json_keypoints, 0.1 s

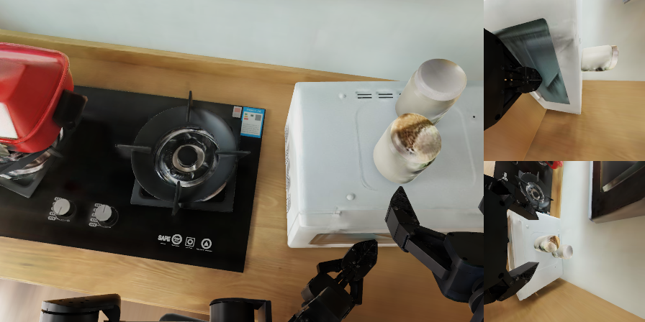R 371 -221 385, 79 14 -60, 16 -99 -1, 103. L 341 -219 109, 83 -52 -19, -53 -85 0, 0. Camera 158 -10 890, 36 8 -93, 23 -97 0
{"right": {"points": [276.2, -237.2, 456.9, 361.1, -160.2, 385.8, 381.3, -281.5, 384.9]}, "left": {"points": [241.4, -156.3, 132.5, 335.9, -227.2, 109.3, 346.5, -210.3, 109.2]}}

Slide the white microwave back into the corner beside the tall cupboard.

{"left": {"points": [270.5, -141.3, 137.5, 368.3, -208.6, 116.9, 378.2, -191.2, 117.2]}}
